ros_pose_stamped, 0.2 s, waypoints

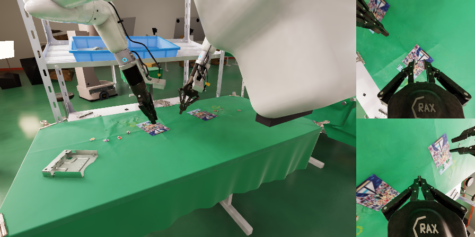R 395 -26 45, 3 43 -90, 35 84 41, 0. L 350 132 52, -6 -35 -94, -82 55 -16, 30. Camera -345 385 381, 81 -43 -40, -47 -88 0
right_pose: {position: {x: 0.3950, y: -0.0265, z: 0.0447}, orientation: {x: -0.179, y: -0.959, z: -0.218, w: 0.025}}
right_gripper: {position: 0.0000}
left_pose: {position: {x: 0.3501, y: 0.1321, z: 0.0523}, orientation: {x: 0.450, y: -0.875, z: 0.143, w: 0.106}}
left_gripper: {position: 0.0297}

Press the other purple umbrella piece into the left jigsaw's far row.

right_pose: {position: {x: 0.3854, y: -0.0071, z: 0.0422}, orientation: {x: -0.185, y: -0.957, z: -0.223, w: 0.028}}
left_pose: {position: {x: 0.3542, y: 0.1608, z: 0.0517}, orientation: {x: 0.462, y: -0.873, z: 0.126, w: 0.091}}
left_gripper: {position: 0.0300}
